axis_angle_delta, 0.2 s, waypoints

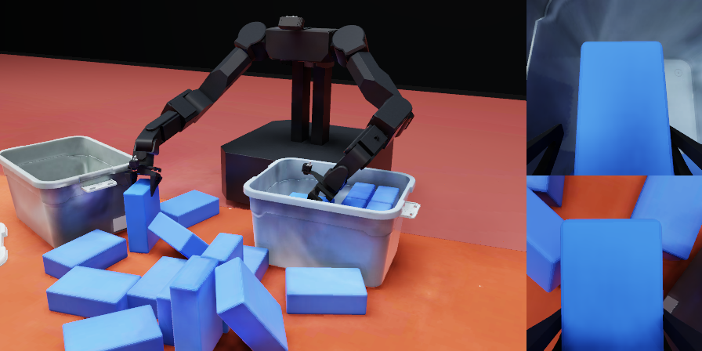R 616 -315 199, 41 12 -90, 30 -95 1, 67. L 466 259 209, 6 -58 -82, -99 -10 0, 98. Camera 1909 852 879, -83 -44 -34, -47 88 0

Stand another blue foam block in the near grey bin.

right position: -0.1 0.0 -0.1; rotation: 0.09 -1.00 0.00 0.2; gripper: 2.6
left position: 0.0 0.0 0.2; rotation: 0.22 0.74 -0.63 0.3; gripper: 10.0
